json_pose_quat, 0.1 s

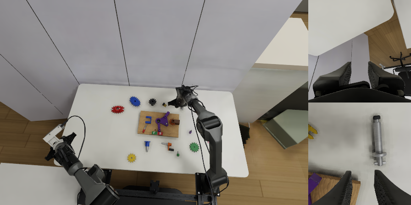R 459 -158 73, 14 -1 -99, 17 -98 4, 27. L 146 488 207, 42 54 -73, -79 62 1, 32. Camera -95 6 1091, 49 0 -87, 3 -100 1
{"right": {"position": [0.459, -0.158, 0.073], "rotation": [0.013, 0.993, 0.088, 0.071], "gripper": 0.027}, "left": {"position": [0.146, 0.488, 0.207], "rotation": [0.327, -0.406, 0.837, 0.164], "gripper": 0.032}}

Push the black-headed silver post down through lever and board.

{"right": {"position": [0.477, -0.170, 0.073], "rotation": [0.003, 0.992, 0.105, 0.071]}}
